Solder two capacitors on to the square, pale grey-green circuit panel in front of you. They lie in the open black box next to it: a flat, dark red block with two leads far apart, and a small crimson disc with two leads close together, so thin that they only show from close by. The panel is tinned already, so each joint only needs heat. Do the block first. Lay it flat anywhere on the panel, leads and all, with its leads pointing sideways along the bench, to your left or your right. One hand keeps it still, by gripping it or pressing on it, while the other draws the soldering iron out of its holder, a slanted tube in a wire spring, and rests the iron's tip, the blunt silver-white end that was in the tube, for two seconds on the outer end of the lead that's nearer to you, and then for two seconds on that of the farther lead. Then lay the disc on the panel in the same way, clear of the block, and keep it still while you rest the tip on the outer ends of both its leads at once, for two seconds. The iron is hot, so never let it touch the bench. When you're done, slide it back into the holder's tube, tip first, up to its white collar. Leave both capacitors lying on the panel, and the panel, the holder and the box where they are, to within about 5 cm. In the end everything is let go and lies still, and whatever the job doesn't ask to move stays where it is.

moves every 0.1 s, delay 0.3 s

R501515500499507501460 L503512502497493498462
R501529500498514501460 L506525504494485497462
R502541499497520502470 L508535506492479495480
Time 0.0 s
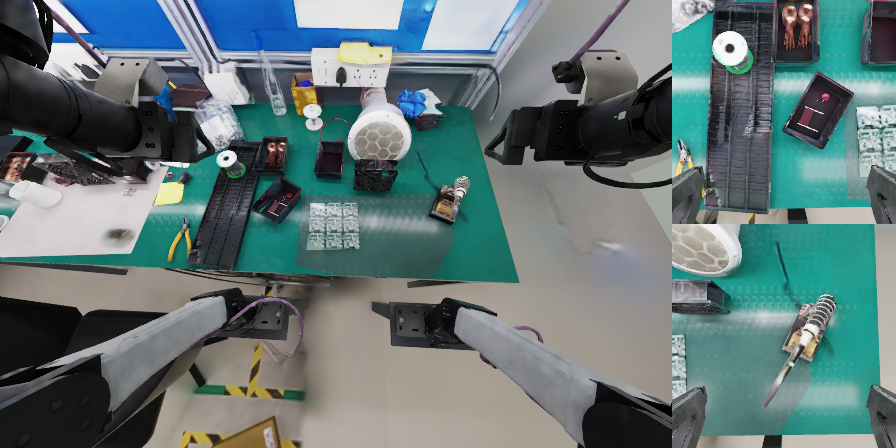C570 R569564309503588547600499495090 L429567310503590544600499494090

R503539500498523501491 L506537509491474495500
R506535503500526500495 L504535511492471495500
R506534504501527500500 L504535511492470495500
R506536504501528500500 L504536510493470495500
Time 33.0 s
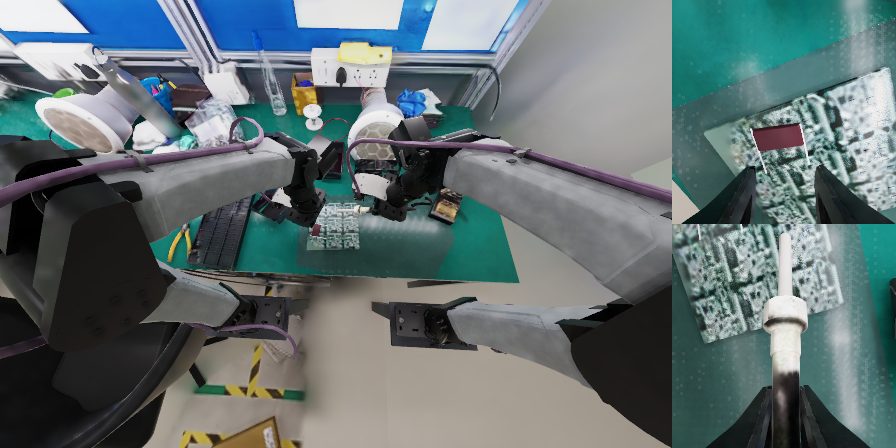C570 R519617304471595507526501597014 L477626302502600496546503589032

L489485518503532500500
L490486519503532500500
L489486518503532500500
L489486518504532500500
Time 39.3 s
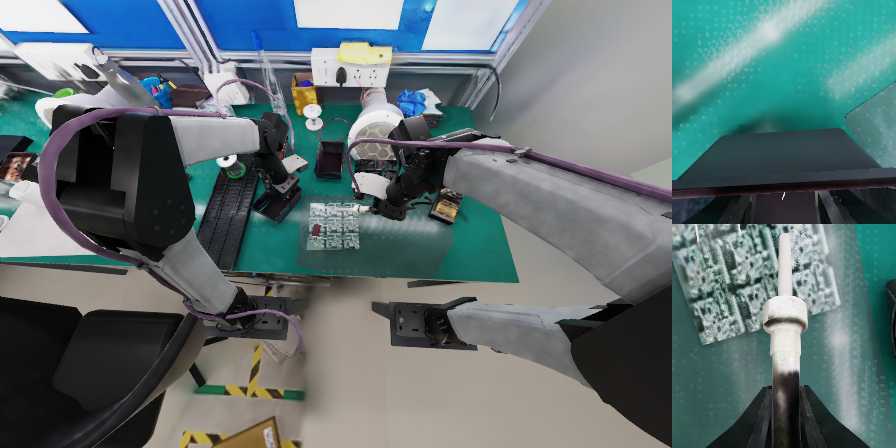C570 R519617305470595507526500597014 L453637330502600503578500437032

L499517493496499501500
L499515493496499501500
L499509495
L500503498
L500502499
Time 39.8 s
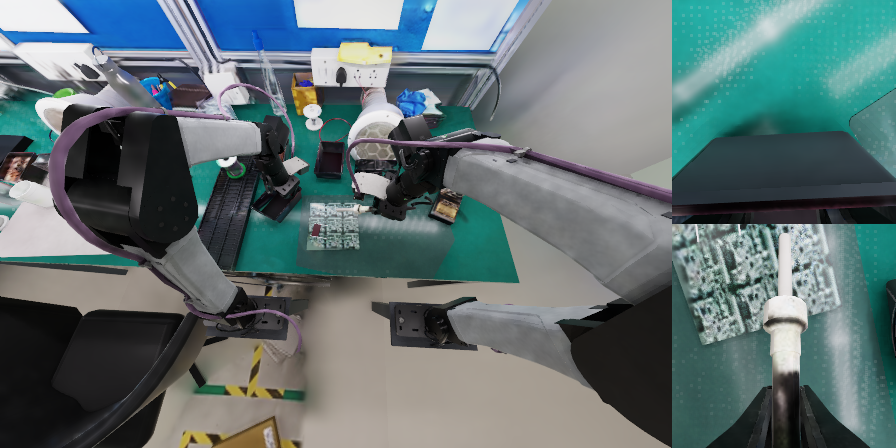C570 R519617305470595507526500597014 L453640329502600501578499438032

L500501499
L500501498
hold
hold
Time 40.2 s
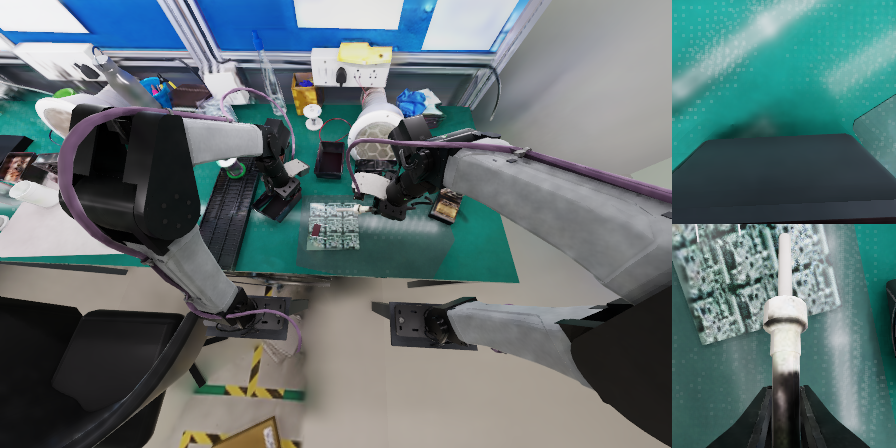C570 R519617305470595507526500597014 L453641328502600500579499438032

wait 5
L499501499500500500469
L499501499500500500469
L501501497499500499483
L501501497499500499483
L501501497499500500483
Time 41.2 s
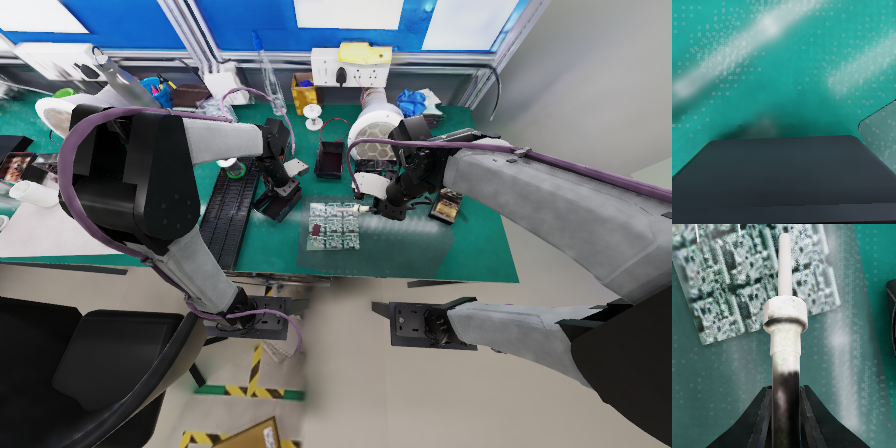C570 R519617305470595507526500597014 L452641329501600501579500438018

L501501497
L501501497
L500501498
L500501497
L500501498
L500501498
L500501498
L500501497
L500501498
L500501498
L500501498
L500501497
L500501498
L500478498
L500454498
L501441497499497499490
L504429505503494499490
L507442505505487499490
L510462500504480499490
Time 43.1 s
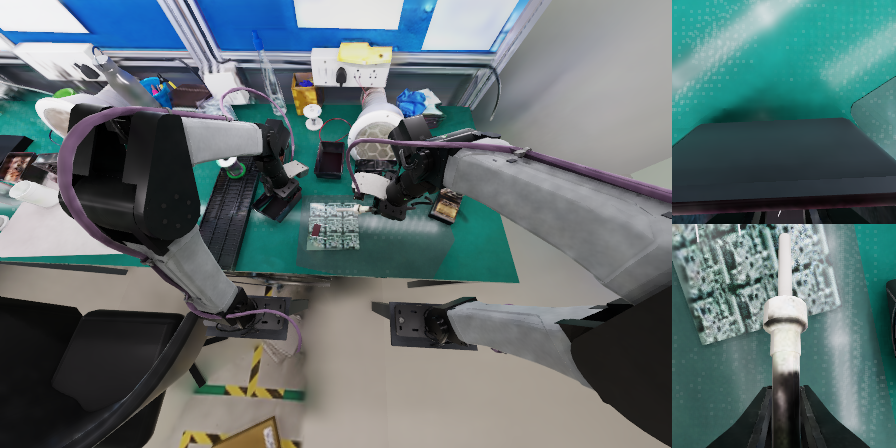C570 R519616305470595507526500597014 L452638326500600496579498439018

L512478495503476499490
L512483497503473500490
L512483499505471500490
L511482501506470500490
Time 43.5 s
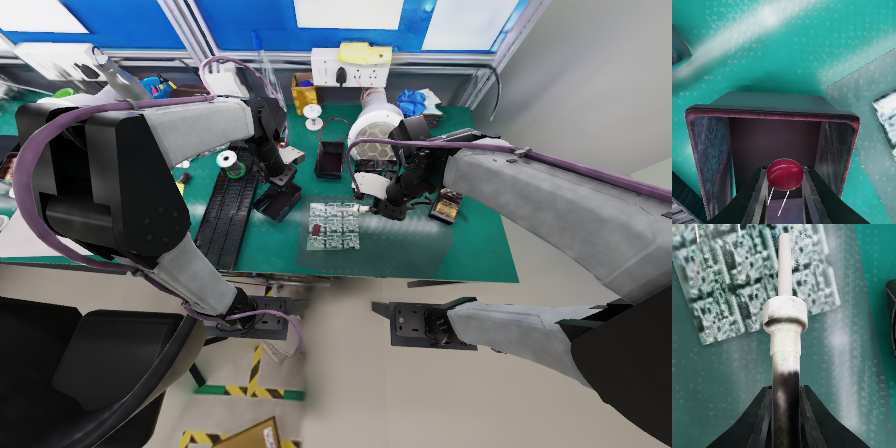C570 R519616305470595507526500597014 L454627326500600497586498449018

L511482501506470500490
L510481503507470500490
L510481503507470501490
L510482503507470501490
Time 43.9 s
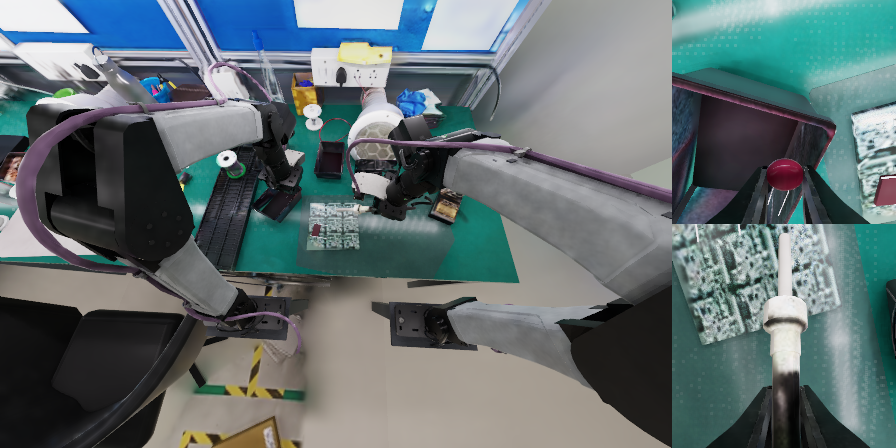C570 R519617305470595507526500597014 L458627323501600494597498474018

L510482503507470501490
L510483503507470501490
L510482503507470501490
L510482503507470501490
